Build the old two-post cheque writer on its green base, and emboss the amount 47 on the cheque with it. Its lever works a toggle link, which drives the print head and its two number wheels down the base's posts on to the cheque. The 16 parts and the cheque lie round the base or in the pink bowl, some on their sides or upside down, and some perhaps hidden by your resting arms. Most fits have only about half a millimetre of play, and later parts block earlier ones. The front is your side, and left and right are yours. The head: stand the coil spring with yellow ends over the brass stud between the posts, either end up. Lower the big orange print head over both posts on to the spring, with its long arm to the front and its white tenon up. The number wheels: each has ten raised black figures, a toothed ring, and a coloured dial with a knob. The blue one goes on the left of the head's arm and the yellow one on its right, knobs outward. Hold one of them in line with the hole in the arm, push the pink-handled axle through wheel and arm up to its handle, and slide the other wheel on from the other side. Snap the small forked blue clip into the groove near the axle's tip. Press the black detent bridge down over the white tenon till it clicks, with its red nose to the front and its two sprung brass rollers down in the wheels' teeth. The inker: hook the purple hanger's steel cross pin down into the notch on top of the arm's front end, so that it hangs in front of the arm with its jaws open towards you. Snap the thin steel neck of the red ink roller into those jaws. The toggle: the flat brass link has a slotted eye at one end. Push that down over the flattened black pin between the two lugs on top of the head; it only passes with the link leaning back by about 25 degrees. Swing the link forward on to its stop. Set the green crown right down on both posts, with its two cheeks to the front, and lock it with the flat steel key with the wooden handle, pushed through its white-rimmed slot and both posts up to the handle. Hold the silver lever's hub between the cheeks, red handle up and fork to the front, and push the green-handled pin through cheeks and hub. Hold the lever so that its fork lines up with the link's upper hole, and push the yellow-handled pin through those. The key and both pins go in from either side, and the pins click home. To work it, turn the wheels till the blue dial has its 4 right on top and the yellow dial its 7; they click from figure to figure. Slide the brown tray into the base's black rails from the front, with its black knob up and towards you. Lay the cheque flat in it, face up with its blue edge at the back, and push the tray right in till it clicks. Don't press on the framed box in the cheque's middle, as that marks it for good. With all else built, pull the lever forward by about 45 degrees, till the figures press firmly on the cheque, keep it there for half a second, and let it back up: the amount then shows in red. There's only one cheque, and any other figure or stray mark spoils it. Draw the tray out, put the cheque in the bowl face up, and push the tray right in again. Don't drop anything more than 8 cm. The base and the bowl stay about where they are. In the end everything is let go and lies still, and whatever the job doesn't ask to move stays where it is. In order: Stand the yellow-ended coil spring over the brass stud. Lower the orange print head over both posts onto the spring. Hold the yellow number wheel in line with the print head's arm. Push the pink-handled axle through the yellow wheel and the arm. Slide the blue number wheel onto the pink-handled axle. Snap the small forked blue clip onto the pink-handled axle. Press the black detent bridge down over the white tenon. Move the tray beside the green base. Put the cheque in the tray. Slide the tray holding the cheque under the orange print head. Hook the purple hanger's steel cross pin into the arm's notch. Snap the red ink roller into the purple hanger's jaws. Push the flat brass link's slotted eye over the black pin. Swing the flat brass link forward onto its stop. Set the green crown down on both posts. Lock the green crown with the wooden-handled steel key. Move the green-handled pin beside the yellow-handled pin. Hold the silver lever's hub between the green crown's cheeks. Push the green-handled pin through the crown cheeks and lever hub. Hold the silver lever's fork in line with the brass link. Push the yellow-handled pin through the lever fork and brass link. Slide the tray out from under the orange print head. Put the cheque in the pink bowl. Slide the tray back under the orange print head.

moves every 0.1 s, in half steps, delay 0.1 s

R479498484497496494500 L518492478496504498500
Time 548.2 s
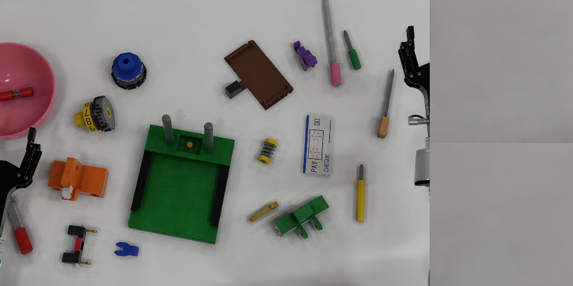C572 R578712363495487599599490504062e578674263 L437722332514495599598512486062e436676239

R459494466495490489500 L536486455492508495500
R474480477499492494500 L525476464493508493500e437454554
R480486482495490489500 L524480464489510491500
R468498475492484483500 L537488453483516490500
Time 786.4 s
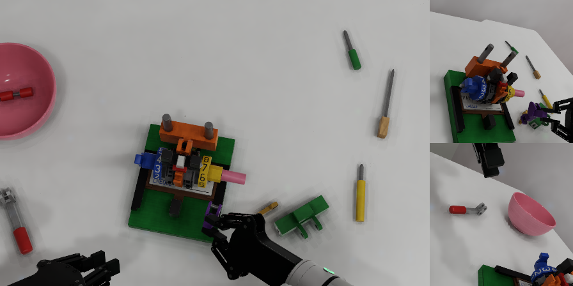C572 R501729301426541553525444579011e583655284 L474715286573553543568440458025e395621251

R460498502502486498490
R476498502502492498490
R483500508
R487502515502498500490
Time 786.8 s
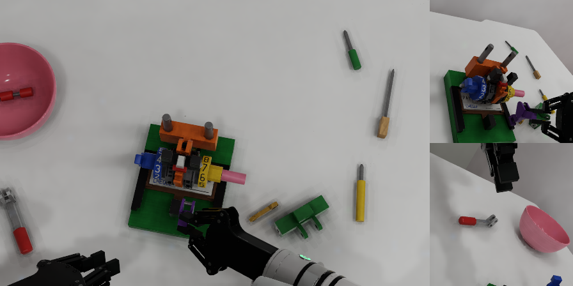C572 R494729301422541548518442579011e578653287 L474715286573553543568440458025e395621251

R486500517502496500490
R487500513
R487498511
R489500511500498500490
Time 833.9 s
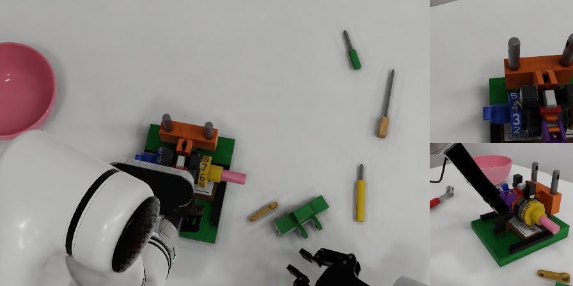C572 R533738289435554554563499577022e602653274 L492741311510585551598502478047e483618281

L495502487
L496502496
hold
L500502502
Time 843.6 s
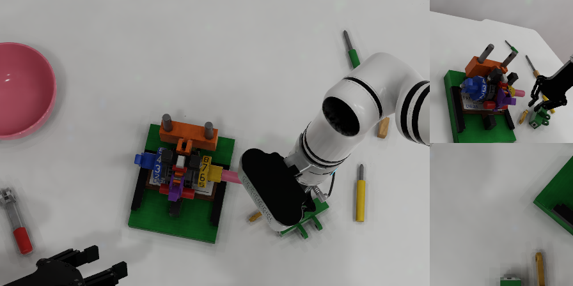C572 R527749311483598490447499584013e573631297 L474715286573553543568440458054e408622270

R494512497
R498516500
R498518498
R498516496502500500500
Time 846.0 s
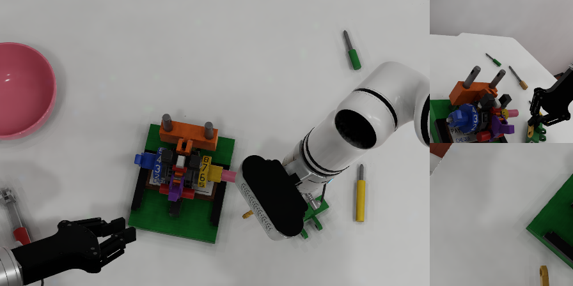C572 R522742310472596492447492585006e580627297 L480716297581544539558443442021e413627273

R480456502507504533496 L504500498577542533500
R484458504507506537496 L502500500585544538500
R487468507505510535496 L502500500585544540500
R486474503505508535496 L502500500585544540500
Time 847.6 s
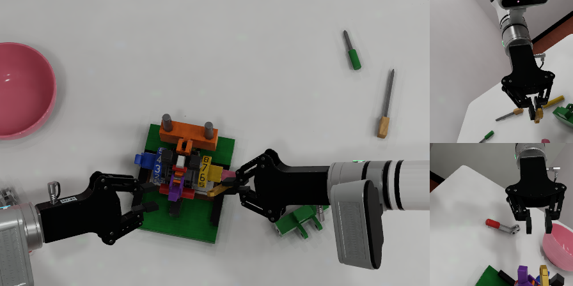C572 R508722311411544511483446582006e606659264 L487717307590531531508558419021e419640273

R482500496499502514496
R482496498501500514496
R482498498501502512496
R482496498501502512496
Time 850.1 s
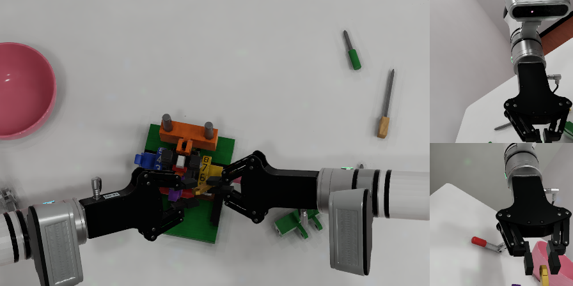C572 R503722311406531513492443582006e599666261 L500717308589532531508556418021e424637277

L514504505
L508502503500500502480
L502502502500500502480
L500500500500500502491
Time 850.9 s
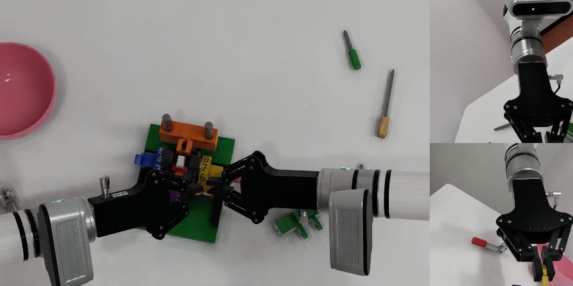C572 R503722311406531512492443582006e599666261 L502717309589533531508557418006e425637278

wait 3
R500500500502500500514
R500500500502500500508
R500500500500500500505
hold
hold
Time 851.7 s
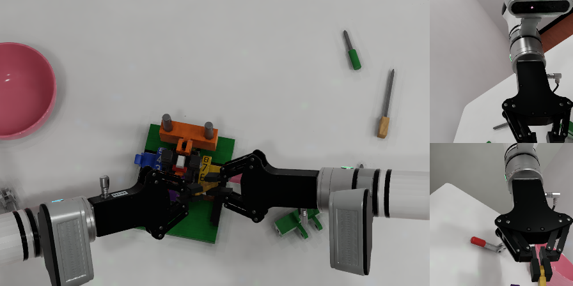C572 R503721312406531513492443582014e599666261 L502718309589534531507556418006e425637278

hold
R510498497
R520496496
R529494495
R526494496
R522496498
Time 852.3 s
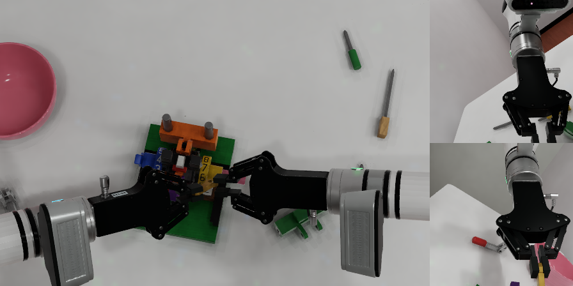C572 R506720311406531513492443582014e601665260 L502717309589534531507556418006e425637278

R518496498
R516496498
R516496498
R516496498
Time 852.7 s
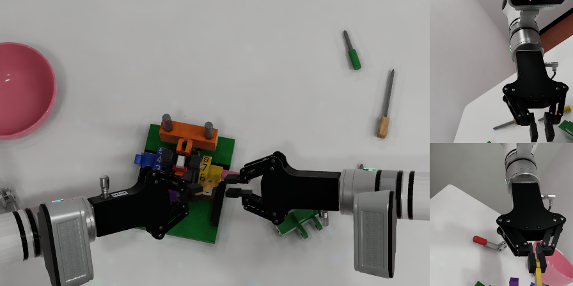C572 R509719310406531513492443582014e603664259 L502717309589534531507556418006e425637278

R512498497
R508500499
hold
hold
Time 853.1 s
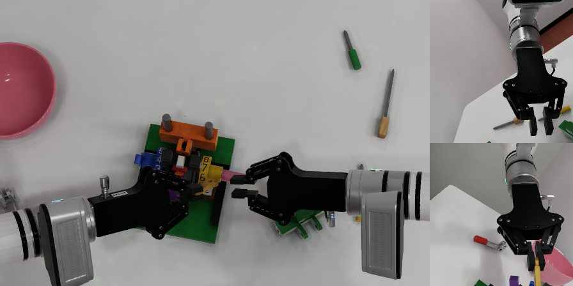C572 R511719310406531513492443582014e604663259 L502717309589534531507556418006e425637278

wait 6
R524496518500504496500
R547492537503506492500
R547492537503504492500
R547492535503506488500
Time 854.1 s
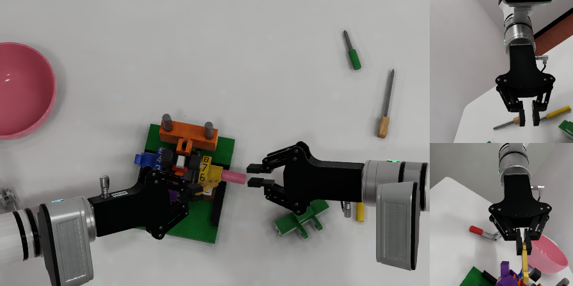C572 R517718314407534515492442581014e607661259 L502717309589534531507556418006e425637278

R553492539504510482500
R549496535506508482500
R549496535506508482500 L502492476488496503496
R555494539504510482500 L505484452477490508496
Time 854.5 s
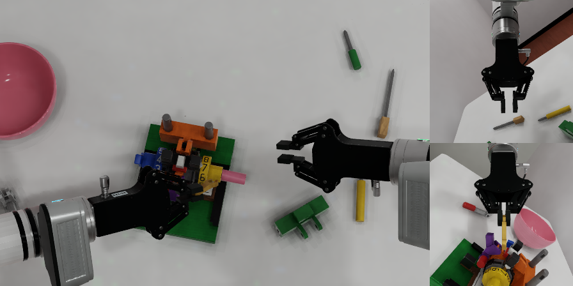C572 R527716322412543522491441580014e612655260 L502717308589534531508555417006e424636278

R549496535504508484500 L502484458479490508496
R547496535503504486500 L500490480477488508496
R551492537503504488500 L499494492475486510496
R547492535503504490500 L500492496481490508496
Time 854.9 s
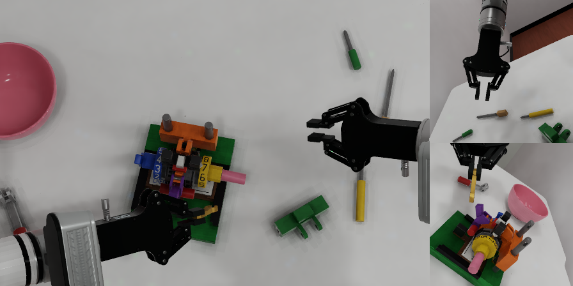C572 R537715329418551527489440580014e616649261 L503715300584545531512541409006e423626280

R520496518 L499496506479486510496
R502498504 L499498514471482511496
L498498520469480511496
L496500524471480513496
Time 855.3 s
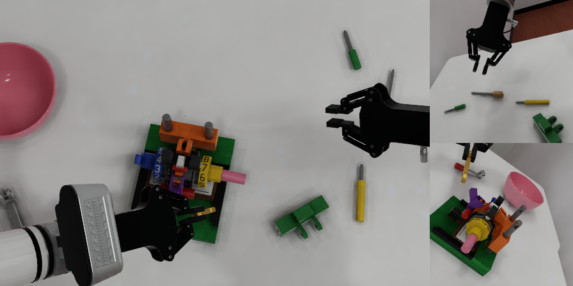C572 R542714333420553529488440579014e616647262 L502715302576557531521524405006e425616282

L498500524471480513496
L500498524473480513496
L498498524475478514496
L498498524475476514496
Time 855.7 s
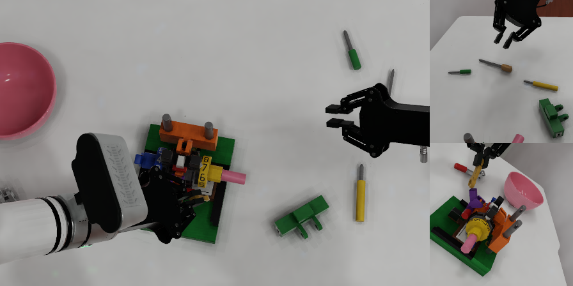C572 R542714333420553529489440579014e616647262 L501715306566570529535505407006e432605284

L498500524475476514496
L500500524477476514496
L498500524478474516496
L498498524478474516496
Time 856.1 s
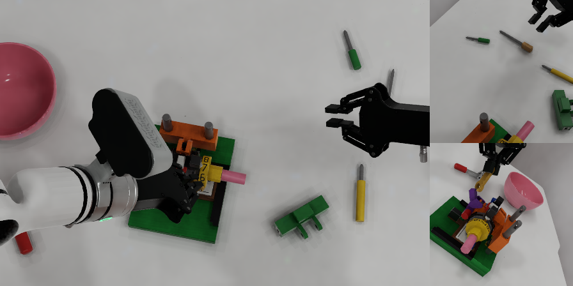C572 R541714333420553529489440579014e616647262 L500715311553581526553492416006e439598284

L500500522479474514496
L496500524480472516496
L496502522482470516496
L500500520482472516496
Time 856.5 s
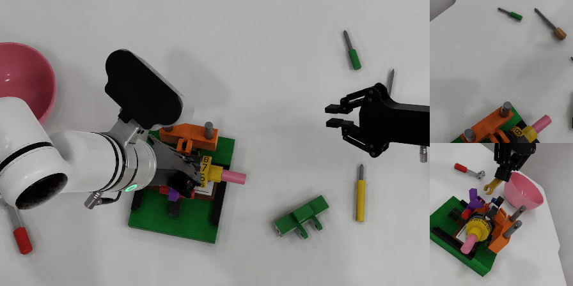C572 R541714333420553529488440579014e616647262 L499715316538590522571487431006e444594284

L500502520482472516496
L498502520482468516496
L498504522484468517496
L500504526484470517496
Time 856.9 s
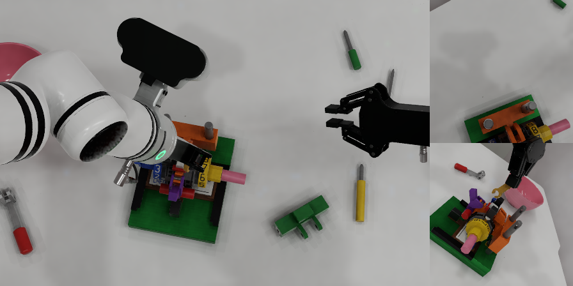C572 R541714333420553529488440579014e616647262 L498716322522596518587489452006e453595285

L499510532487472515496
L499512532491476513496
L500512524491482511496
L503508512493490505496
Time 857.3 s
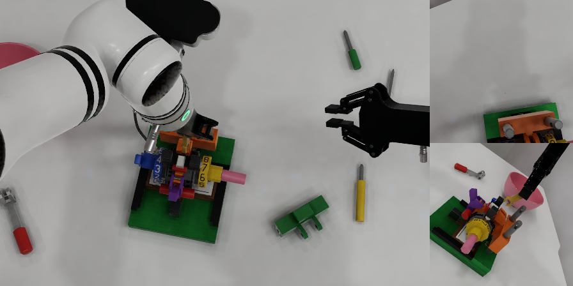C572 R541714333420553529488440579014e616647262 L497717329509599513595495470006e462601286

L501512506496494504496
L497516506496494504496
L497516506498494504496
L498514504498494504496
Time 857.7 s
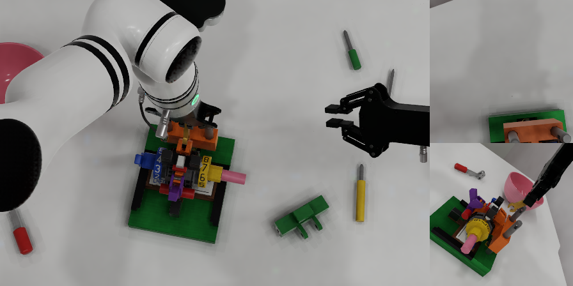C572 R541714333420553529488440579014e616647262 L497719332505599511597498476006e466606286

L497514506498494504496
L497514506498494504496
L498514504496494504496
L498508500
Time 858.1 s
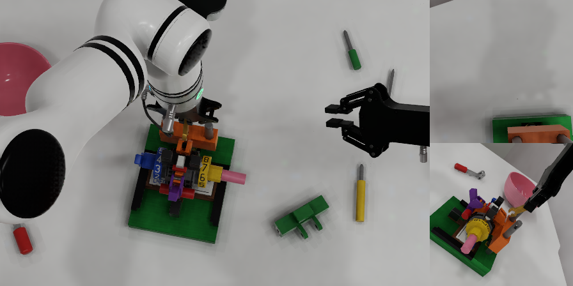C572 R541714333420553529488440579014e616647262 L496721334502599511598500480006e469611286

L501506494
L503504494
L502502496
L500502496
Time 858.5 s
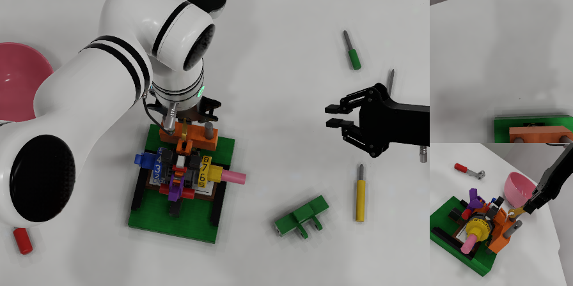C572 R541714333420553529488440579014e616647263 L496722334501599510598500481006e470613286

L500502496
L500502496
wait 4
R485502505486506499500
R471504509474512496500
R475498514474512494500
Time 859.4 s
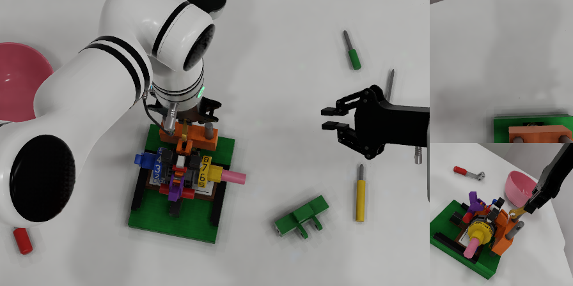C572 R539715332422556527491447585014e616645264 L496722334502600510598500481006e470613286

R487498511477512492500
R493500509477514492500
R493498507475514492500
R495498508475514492500
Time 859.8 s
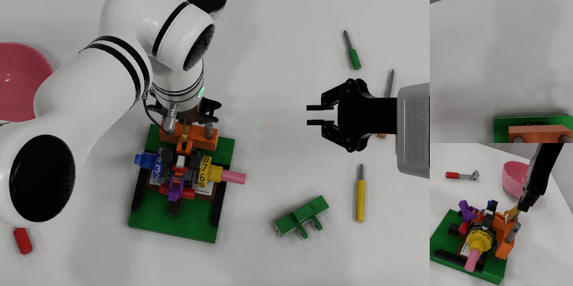C572 R536716333427565522499467594014e615638272 L496722334502600510598500481006e470613286

R493494509474514494500
R491496509474514494500
R491496511474514494500
R487496509482510494500
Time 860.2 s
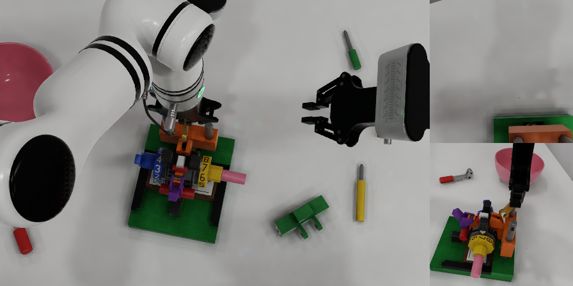C572 R534716334433572515509487599014e611632279 L496722334502600510598500481006e470613286

R485498509490506495500
R485500507490506497500
R485500509490506497500
R484500504490504497500
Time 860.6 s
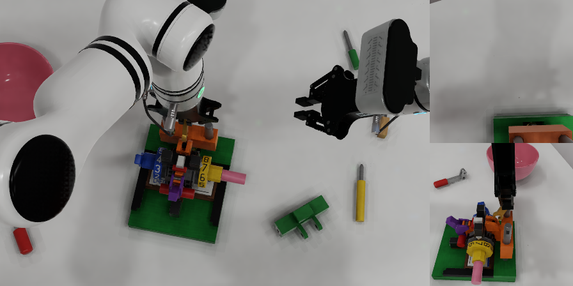C572 R532716335436576512515497599014e607629283 L496722334502600510598500481006e470613286

R486498503494504499500
R492498503
hold
hold
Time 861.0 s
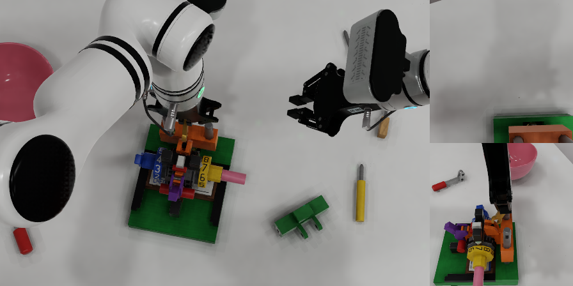C572 R530716336437577510517500599014e605628285 L496722334502600510598500481006e470613286

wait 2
L502500500498502498496
L502498500497504494496
L500502500
L496504502
L498504500
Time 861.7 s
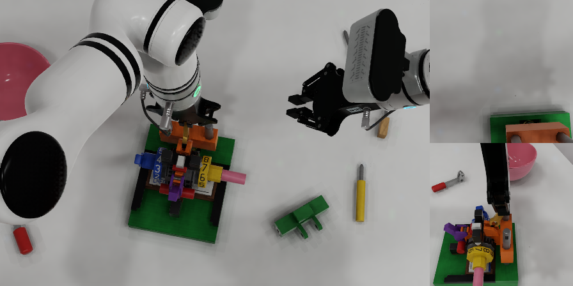C572 R530716336437577511517500599014e605628286 L496722333504600507598497479006e468614287

L500504502
L498502504
L496502504
L498502502
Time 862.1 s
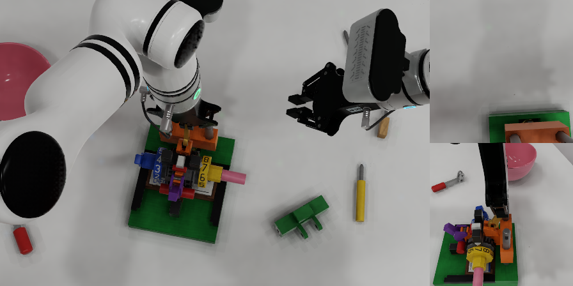C572 R530716336437577511517500599014e605628286 L497723333505600507598497479006e468614287

L500502502
L498500502
L496500502
L498502502
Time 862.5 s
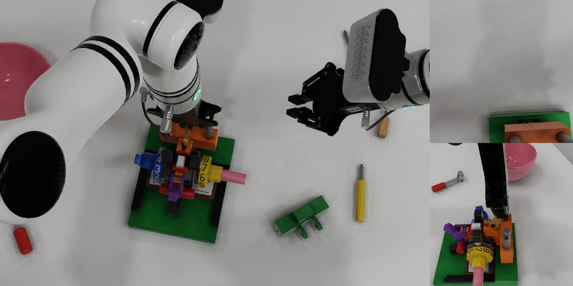C572 R530716336437577511517500599014e605628286 L497723333505600508598497479006e468614287

L500502502
L498502502
L494502501
L496502500
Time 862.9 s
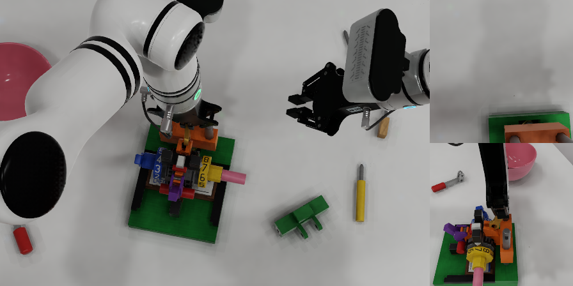C572 R530716336437577511517500599014e605628286 L497723333505600508598497479006e468614287

L500500500
hold
hold
hold
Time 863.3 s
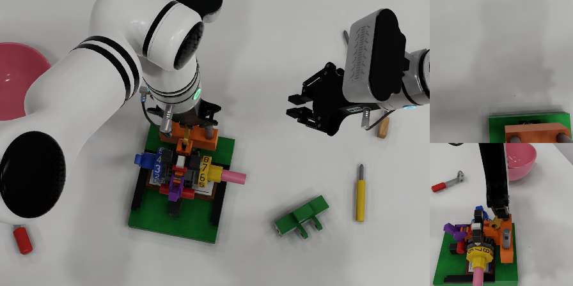C572 R530716336437577511517500599014e605628286 L497723333505600508598497479006e468614287

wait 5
L500494504
L499486508
L501482512
L503480512
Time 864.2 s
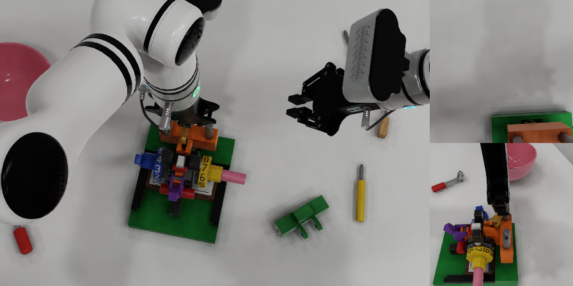C572 R530716336437577511517500599014e605628286 L496722334504600507598498479006e468614287

L503488508
L503494506
L502500502
L502504500
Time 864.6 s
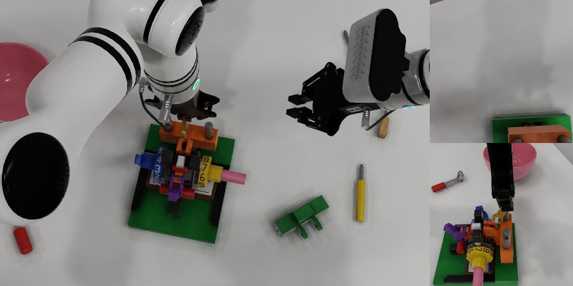C572 R530716336437577511517500599014e605628286 L496720335504600508598498479006e469614287

L500504500
L500506502
hold
L500500504
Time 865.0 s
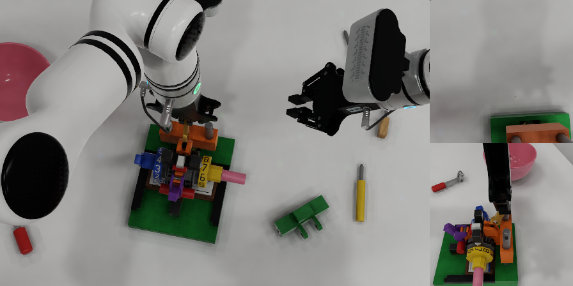C572 R530716336437577511517500599014e605628286 L496721334504600507598497479006e468614287

L500498504
L500498504
L500498504
L499498506
L499498506
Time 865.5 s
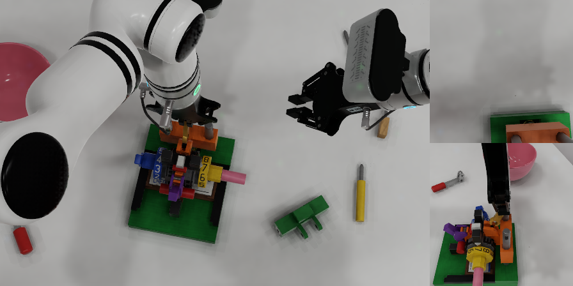C572 R530716336437577511517500599014e605628286 L496722333504600507598497479006e468614287

L499498506
L499498506
L499498506
hold
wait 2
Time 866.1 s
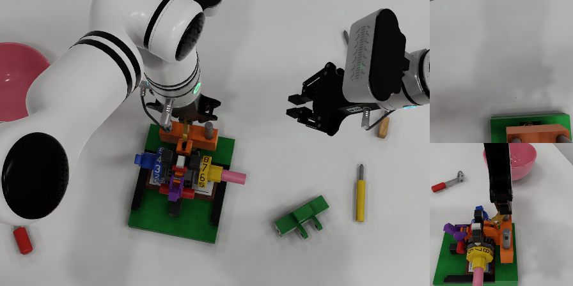C572 R530716336437577511517500599014e605628286 L496721334504600508598497479006e468614287

hold
L498500502502502500496
L498502500
L498502500
L500502502
L500504502
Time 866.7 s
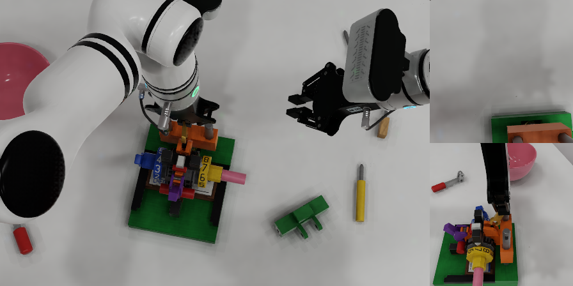C572 R530716336437577511517500599014e605628286 L496722334504600508598497478006e468614287

L500504500
L498504500
L500502500
hold
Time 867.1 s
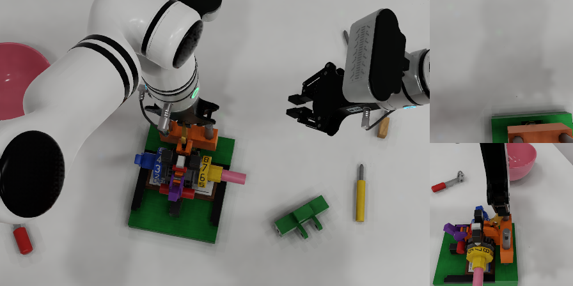C572 R530716336437577511517500599014e605628286 L496723334504600508598498478006e468614287

hold
L498500502
L500502500
L502502500
L500500502
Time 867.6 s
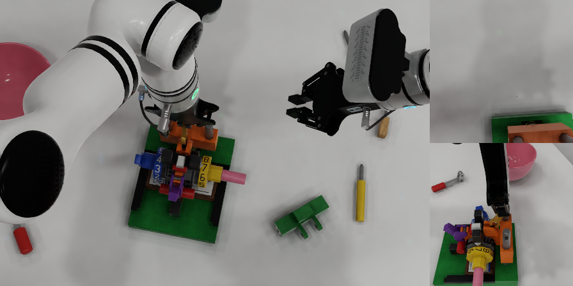C572 R530716336437577511517500599014e605628286 L496723333504600508598498478006e468614287

L498500500
L500500500
L502500500
L500504500
